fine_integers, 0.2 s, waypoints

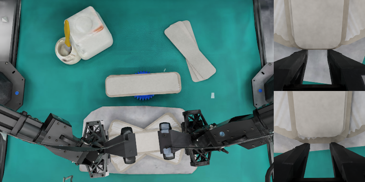R -144 -151 46, 0 13 -99, 99 12 2, 25. L -174 104 46, 2 -14 -99, -99 -12 0, 24. Camera -153 3 811, 20 0 -98, 1 -100 0
-14397,-15092,4615,-20235,-22835,-1517,2542,-17444,10425,4598,22773,-20203,1619,2428

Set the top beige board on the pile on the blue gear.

-14392,-14047,5671,-20162,-22542,-1695,2430,-16955,9519,4991,22748,-20145,1779,2390
